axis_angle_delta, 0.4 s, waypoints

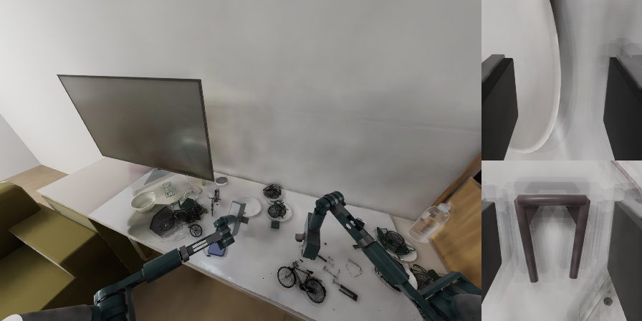R 478 -279 25, -1 0 -100, 93 -37 -1, 37. L 661 -7 30, 65 -30 -70, -63 31 -72, 30. Base. Camera 96 2 746, 84 -1 -54, -1 -100 -1

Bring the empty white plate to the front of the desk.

right position: -0.1 0.1 -1.3; rotation: 0.10 -0.88 0.46 0.2; gripper: 3.7
left position: 0.0 -0.1 0.1; gripper: 3.0
base: 0.0 0.0 0.0
